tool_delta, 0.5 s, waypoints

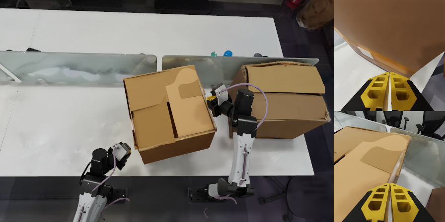R 230 818 386, -53 55 65, 79 4 61, 0. L -138 995 189, 61 51 61, 71 0 -70, 0. Camera 1183, 5 93 37, 100 -5 0

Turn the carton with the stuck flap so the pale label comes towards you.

R443556539495505505500 L500500500500500500500
